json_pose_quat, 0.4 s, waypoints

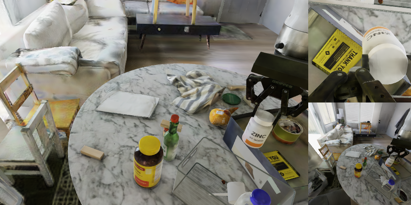R 491 -14 248, -2 0 -100, 96 28 -2, 46. Camera 381 445 569, 59 -51 -62, -62 -79 6
{"arm": {"position": [0.491, -0.014, 0.248], "rotation": [0.006, -0.601, -0.800, 0.007], "gripper": 0.046}}

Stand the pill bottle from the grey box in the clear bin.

{"arm": {"position": [0.469, 0.123, 0.246], "rotation": [0.002, -0.698, -0.716, 0.000], "gripper": 0.005}}
